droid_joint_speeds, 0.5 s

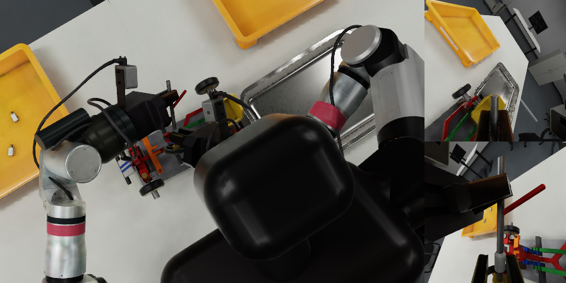R joints -67 -47 95 -135 31 77 53, 297 11 234, 76 51 -41, 9 -70 -71, 20. L joints -41 34 -17 -102 86 61 93, 371 -11 262, 13 -90 -41, -59 -40 70, 8. Camera 89 63 1285, 15 -9 -98, -53 -85 0

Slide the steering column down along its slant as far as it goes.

[0.01, -0.01, 0.01, -0.04, 0.02, 0.03, -0.01, 0.61, 0.00, 0.00, 0.00, 0.00, 0.00, 0.00, 0.00, 1.00]
